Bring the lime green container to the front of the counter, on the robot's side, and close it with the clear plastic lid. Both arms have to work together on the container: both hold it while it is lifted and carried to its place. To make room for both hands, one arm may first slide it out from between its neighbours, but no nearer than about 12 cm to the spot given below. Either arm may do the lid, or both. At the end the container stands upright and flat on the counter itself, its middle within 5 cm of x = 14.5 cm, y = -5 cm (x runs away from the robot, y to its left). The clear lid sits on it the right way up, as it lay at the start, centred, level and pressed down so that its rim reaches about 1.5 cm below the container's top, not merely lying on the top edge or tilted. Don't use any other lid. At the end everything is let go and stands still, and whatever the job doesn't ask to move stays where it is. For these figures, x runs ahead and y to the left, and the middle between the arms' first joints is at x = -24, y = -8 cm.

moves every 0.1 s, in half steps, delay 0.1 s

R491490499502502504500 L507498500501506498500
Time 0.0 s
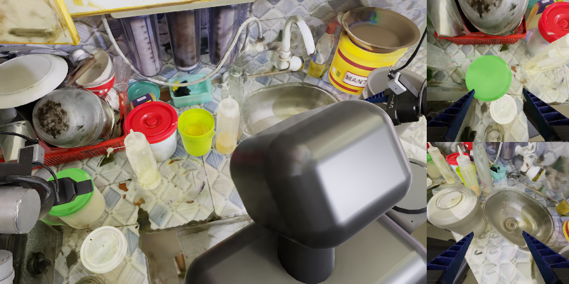C554 R605659386428559537546502589104e644595298 L407661321488583555596497527103e419639234

R481478497504504509500 L513494501499510497500
R454454495511506521500 L525488502499520494500e491468485
R434436492514510530500 L539484501500530493500e488458481
R414420486519508538500 L544486497500536493500
R402410483524504541500 L555488499499540490500
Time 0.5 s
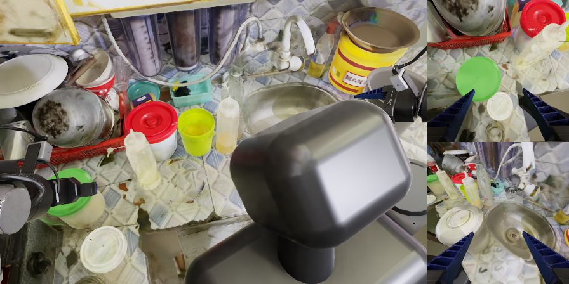C554 R595649385422543546552503585104e644598290 L414658321502583556599492508103e418634232

R394410476527496540500 L561488496499542490500e494474498
R392414472525492539500 L568494493501544491500e494472491
R392422470524486537500 L565508487504542493500
R391428467526480533500 L571518485507540493500
R390432461524474529500 L569534484510530495500
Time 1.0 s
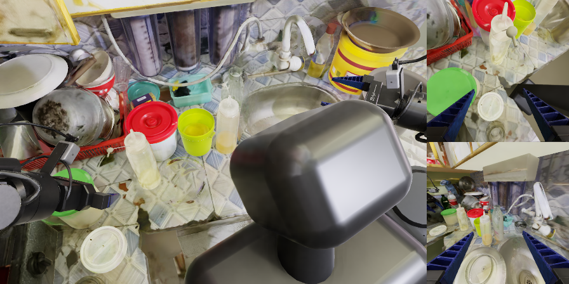C554 R569627380412504546546500589104e645613283 L431658319530581551594485469103e418633231

R386436456522468528500 L566544485514522497500e516536451
R383444450522462526495 L561556486518512497500e528546437
R381450444519456522495 L555562487520504498500
R383460438515454517490 L554566496523496498500
R385468435513452513492 L552566504523492498500
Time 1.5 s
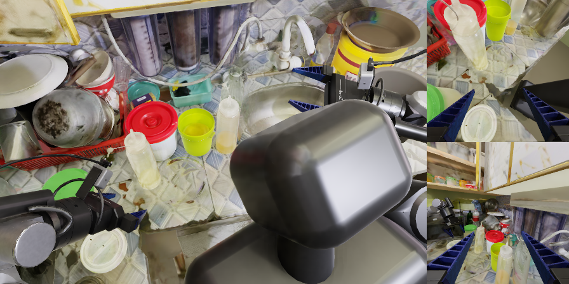C554 R540613368404477515517490598098e645627301 L446670317538571559589489455103e425645220

R393480437507452507488 L554564512523492498500
R401488440503454502492 L554562520523490498500
R412496445502460497489 L557558526521490497500
R418500446500464493493 L556552531519490496500
R427506451499470490489 L558546539518492495500
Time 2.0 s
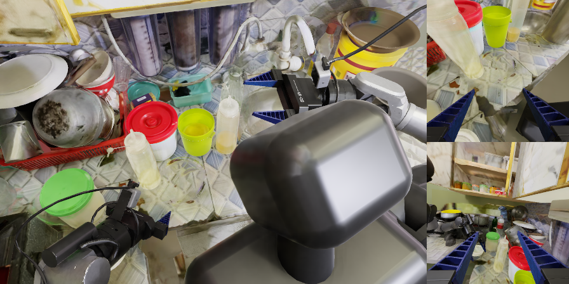C554 R515609352406475476479486597081e637625330 L458686323532557575593497463103e443663210

R432510457499472487492 L558544543517492496500
R438514463497476482488 L558538551517494496500
R441518463498480480492 L560536552515494495500
R443522467499484478489 L559532556513496494500
R445524470499484476492 L560528559513498494500
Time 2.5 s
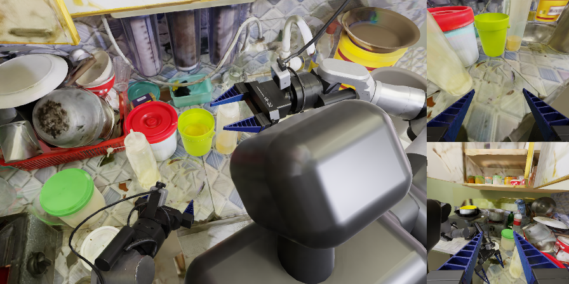C554 R498613342411488456457493590063e624618348 L472696336528544585595500469103e460676213

R448528477500488469488 L550522555511500497500
R449534480503492464492 L546518550508500498500
R454538487507496462489 L531510536506500499500
R458542495510500461492 L523506524504502498500
R465548506512504458488 L510502511
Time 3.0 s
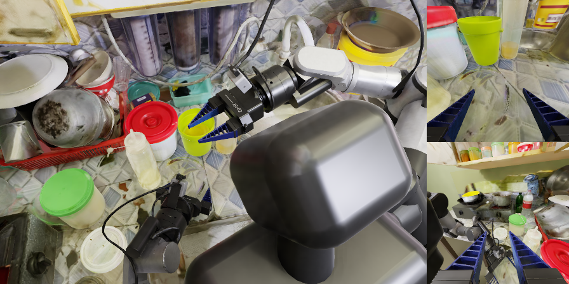C554 R486623337415516450451507587046e610611357 L483700347528537589595500470103e469682221

R471554512514508455492 L505500503
R477558526520510453490 Le484496499
R483560532523512453494 Le482496498
R490564546524516451500
R495570553525516449500
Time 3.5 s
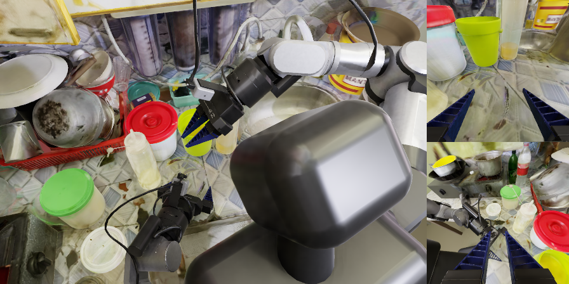C554 R480639343427557464464513593031e595599361 L483700348529536589595500469103e468681221

R501576569526518448500
R506580577527518446500
R511574580525518449500
R513568577522516454500
R511548557513512468500
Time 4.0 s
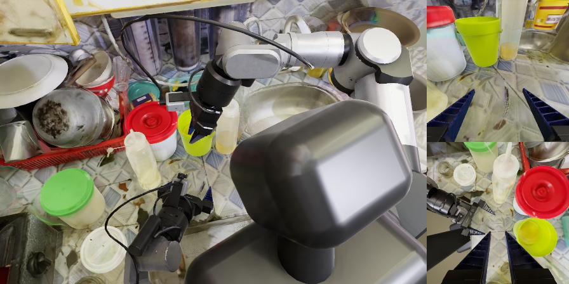C554 R482658361458590490483503599031e573593362 L483700348529536589595500469103e468681221

R506530535507508481500
R503510518504504493500
R501504506 Le490498501
Le490498501
Re498490496
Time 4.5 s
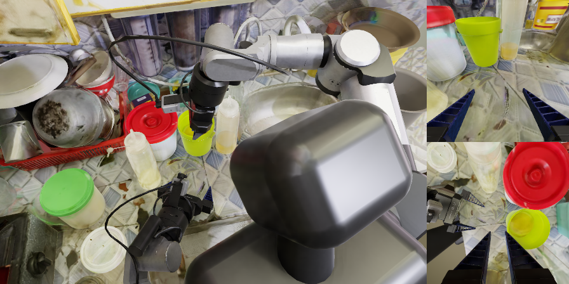C554 R483664368469595496488500599031e565593361 L483700348529536589595500469103e467681221

Re498490496
hold
hold
hold
R503506507503498495500
R507512516504498490500
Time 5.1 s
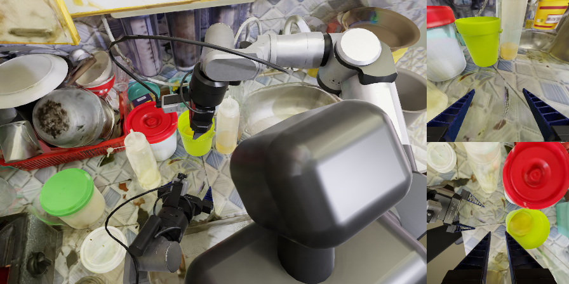C554 R483664368470595497488500599031e564592361 L483700348529536589595500469103e466681221

R510528532508494484500
R514540545512492477500
R509546531509496482500
R500544519505498492500
R496544510e485508498
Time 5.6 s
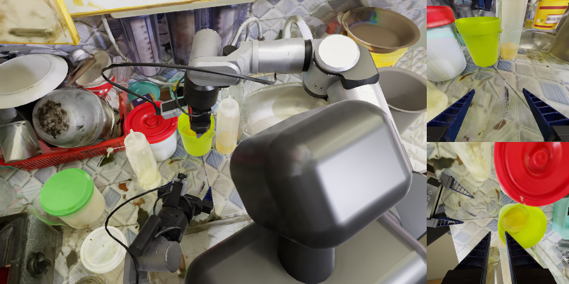C554 R485672375483598502483495598031e556595359 L483700348529536589595500469103e466681221

R496544502e488506497
R498530503
R497520501
R500510500498502499494
R500504500500502500494
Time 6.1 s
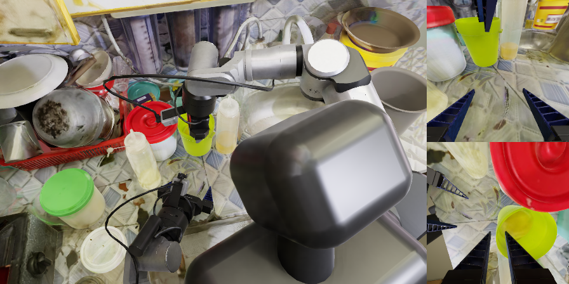C554 R484680376484599503482494598030e554597359 L483700348529536589595500469103e466681221

R500502500500500500488
R500502500500500500488
R502502501500500500488
R502502501500500500491
R502502501500500500493
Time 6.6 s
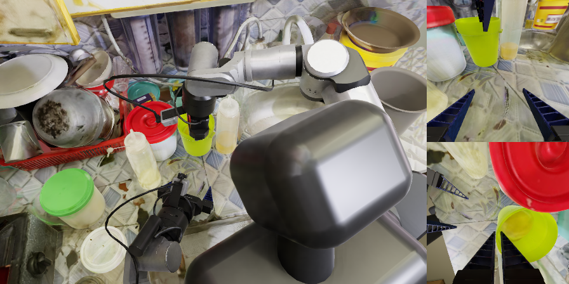C554 R484680376483599503483494598010e554597359 L483700348529536589595500469103e466681221

R501502498500500500495
hold
hold
hold
R500502500498500499504
hold
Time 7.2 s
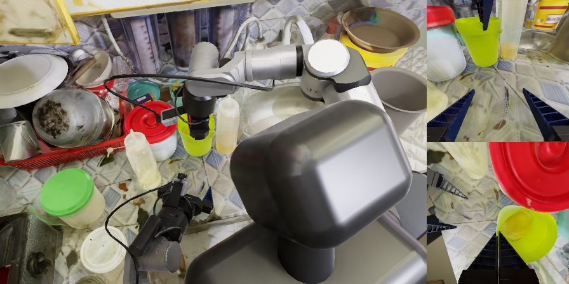C554 R484680376483599503482494598003e554597359 L483700348529536589595500469103e466681221

hold
hold
hold
R506502499
R508502498500498500500
R511502493500492500500
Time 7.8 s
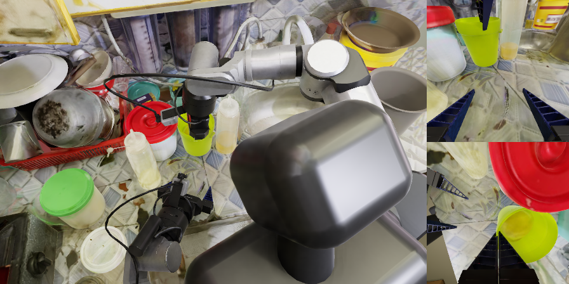C554 R484680376483599502482495598003e554597359 L483700348529536589595500469103e466681221

R513502487501488498500
R514502481501480498500
R518500476500474500500
R521502473498468499500
R521502473498466499500
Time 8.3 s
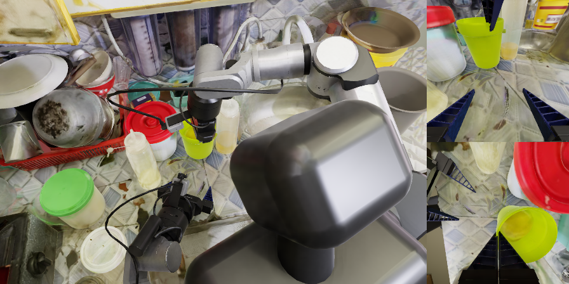C554 R488680372483599500466494594003e559596360 L483700348529536589595500469103e466681221

R526502474500464500500
R528502475500462500500
R530502479498460499500e527490503
R531502481498460499500
R530502486501466498500
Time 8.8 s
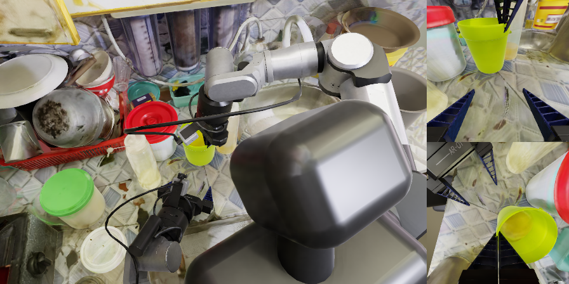C554 R494680367484598494436494577003e565595362 L483700348529536589595500469103e466681221

R525502490501472498500
R517502492499480497500
R513502494498488499500
R508502495
R505502496
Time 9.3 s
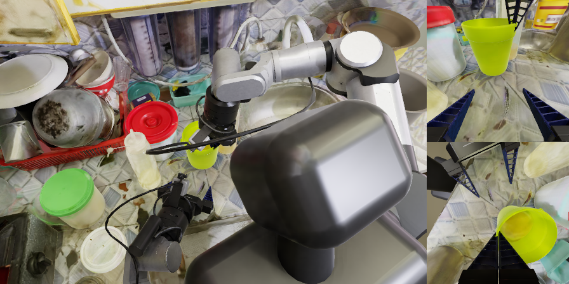C554 R498680366485599492423494563003e569595362 L483700348529536589595500469103e466681221

hold
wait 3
L501502510
L500502519
L503506540
L504508557
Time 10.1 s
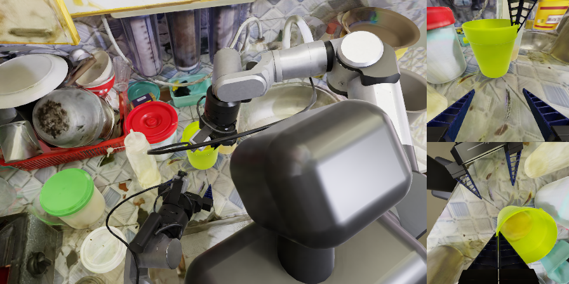C554 R498680366485599491422494563003e569595362 L483700351529536589595500469103e466682224

L509508565
L509510565
L511508554e482498555
L512504545e477494544
L510504537
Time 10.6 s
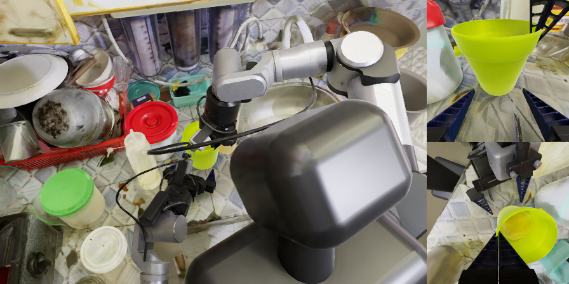C554 R498680366485599491422494563003e569595362 L486702366529535589595500469103e466683239

L511502535
L508502524
L507502516e483494515
L503504507500500500494e481494507
L500502500499500502494
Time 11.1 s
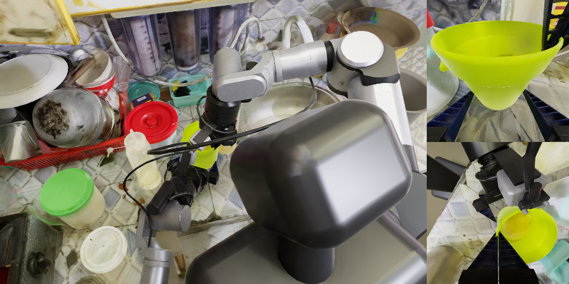C554 R498680366485599491422494563003e569595362 L488702373529535589595499469102e464682245

L499504497497500501488
L500502500500500500488
L500500500500500500488
L500500500500500500488
L500500500500500500494
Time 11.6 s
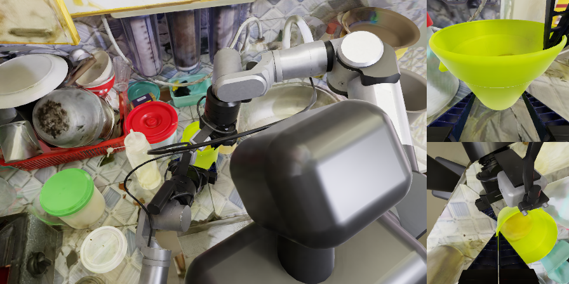C554 R498680366486599491422494563003e569595362 L487702373529536589595500469094e463682245

L500500500500500500494
L500500500500500500494
L500500500500500500504
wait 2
R501494498 L500494500
R501486498 L501486498
R498466496 L499464497
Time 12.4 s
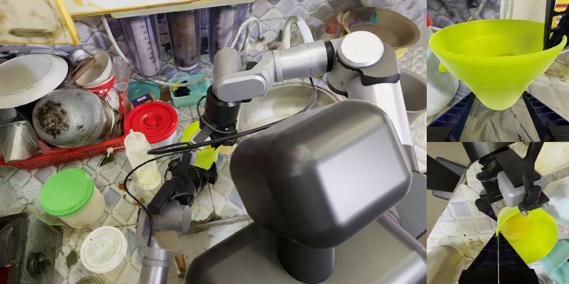C554 R498680365486599491423495563003e569594362 L488702372529537588595500469094e462681245

R495448497 L494446498e477490507
R487446487 L488444490e467488496
R485456474 L484454476
R479474454502502501500 L480472457502502501500
R473486438502504501500 L472484442503504499500
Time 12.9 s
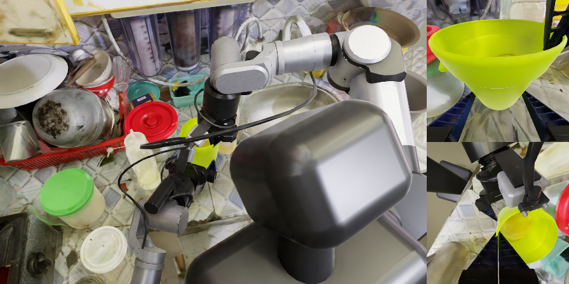C554 R497670361486599491423495564003e568590361 L487693368530537588595499468094e457680243

R470494431 L469492436
R470494431502500501500 L468492435502502501500
R470496431502502501500 L469494436
R471498434 L468494438503502502500
R476512447 L476508452
